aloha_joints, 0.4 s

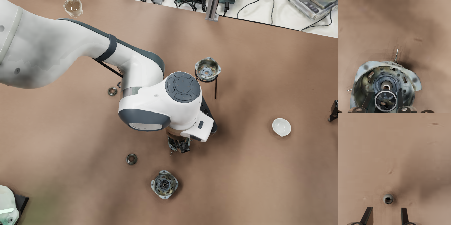R joints -5 26 7 -123 -5 148 3, 570 -511 47, 0 0 -100, 1 -100 0, 34. L joints -22 38 -35 -111 33 139 -21, 351 26 45, -1 0 -100, -82 -58 1, 28. Camera 147 1 757, 38 9 -92, 25 -97 0
[-0.382, 0.666, -0.607, -1.937, 0.568, 2.421, -0.371, 0.32, -0.092, 0.452, 0.119, -2.139, -0.094, 2.586, 0.056, 0.38]

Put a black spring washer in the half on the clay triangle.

[-0.415, 0.705, -0.583, -1.890, 0.588, 2.414, -0.389, 0.00, -0.089, 0.490, 0.116, -2.106, -0.098, 2.592, 0.058, 0.39]
